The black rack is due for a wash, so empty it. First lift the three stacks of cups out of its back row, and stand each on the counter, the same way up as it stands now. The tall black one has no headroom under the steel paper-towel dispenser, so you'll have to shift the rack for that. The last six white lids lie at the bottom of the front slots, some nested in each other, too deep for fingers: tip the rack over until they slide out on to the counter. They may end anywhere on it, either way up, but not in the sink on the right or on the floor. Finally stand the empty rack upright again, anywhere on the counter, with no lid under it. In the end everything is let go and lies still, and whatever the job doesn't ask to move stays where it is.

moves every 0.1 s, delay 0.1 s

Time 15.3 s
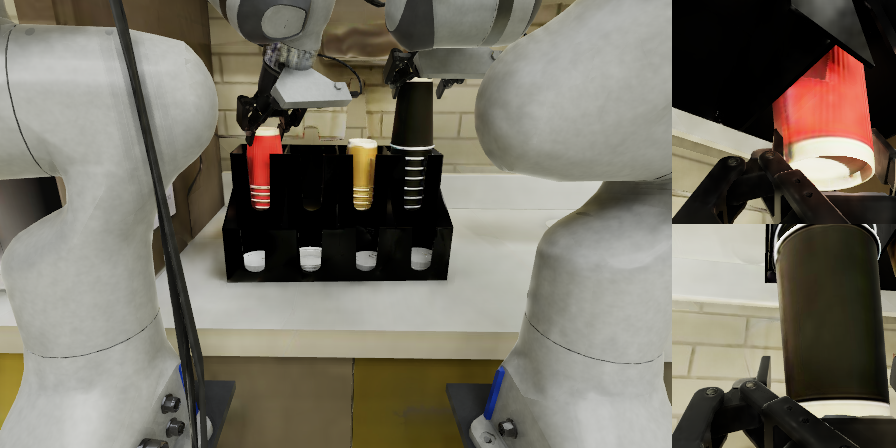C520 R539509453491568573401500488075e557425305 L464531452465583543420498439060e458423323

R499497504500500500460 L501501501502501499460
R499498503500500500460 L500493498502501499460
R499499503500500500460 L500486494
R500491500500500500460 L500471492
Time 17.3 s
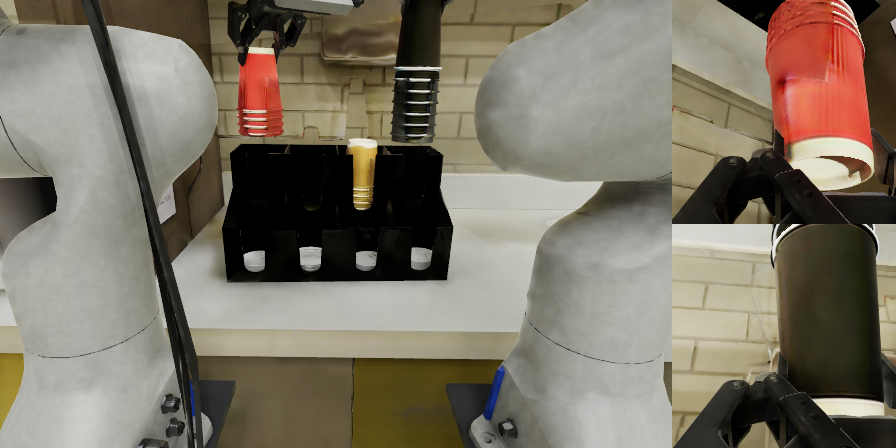C520 R539473452492567574401500490062e558431289 L463494450464582545421499438060e456426306

R501495497 L502500495499502498490
R501495497 L502500495499502498490
R501495497 L502500495499502498490
R500495497 L502500495499502498490
R500495497 L501500495
R501495497 L500500496
R501496498 L499500496
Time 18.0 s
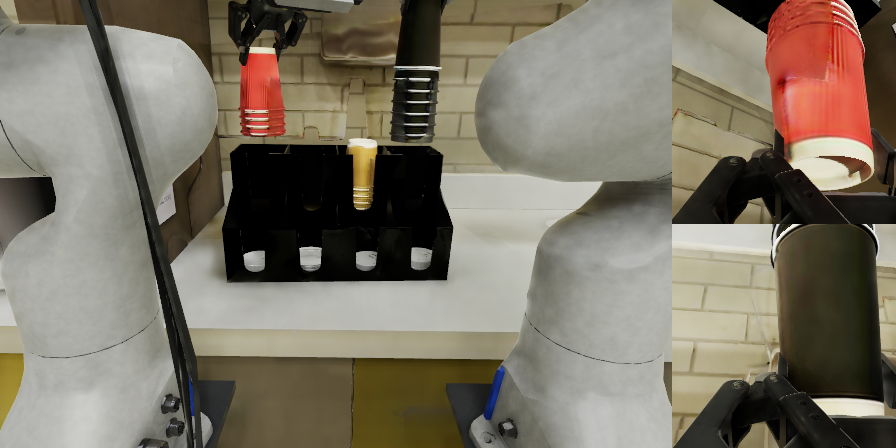C520 R539472452492567574401499490062e559431289 L464494450466583545420500439060e456426306

R501496498 L499500497
R501496498 L499501497
R501496498 L499501497
R501496498 L498502497
R501496498 L498501497
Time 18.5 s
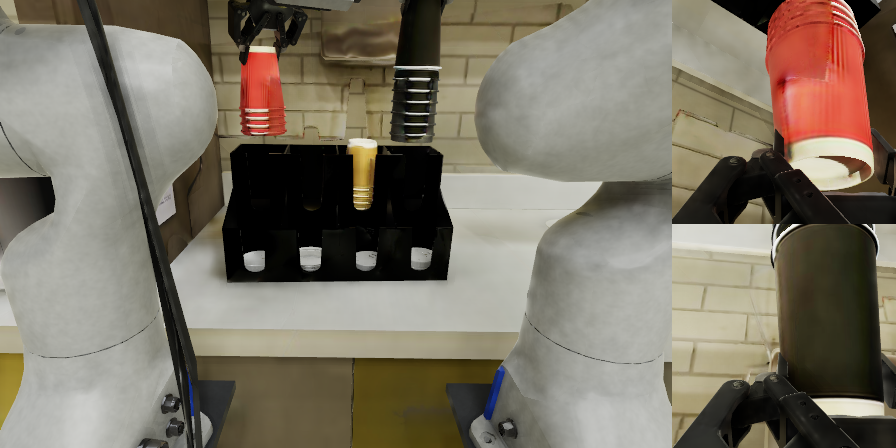C520 R539472452492567573401499489062e559431289 L464494450467583545420500440060e456426306

R501496498 L498501497
R501497498 L498501497
R501499499 L499501497
R500500499 L499502497
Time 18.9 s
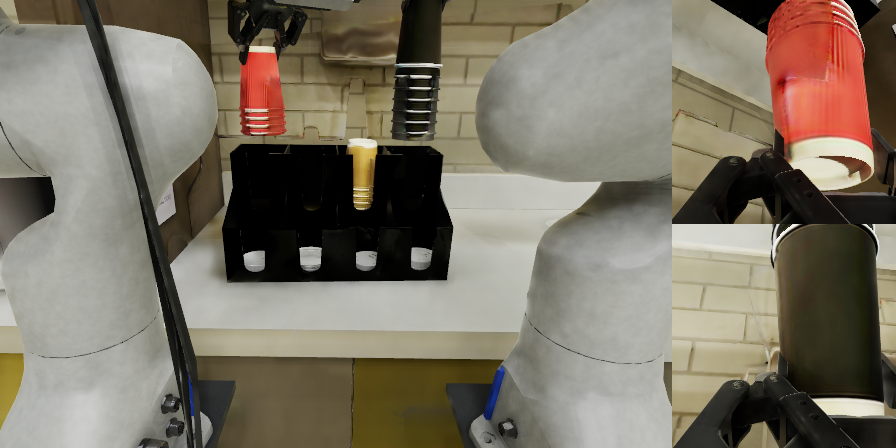C520 R539471452491568573401499488062e560431289 L464494450467583545420500440060e456426305

L499501498
L499501498
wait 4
R516500499500502499490 L492501490500495500490
R532500500500504499490 L486500480500490500490
R555500501500506499490 L476500467500482500490
R572500502501508499490 L469498458501476501490
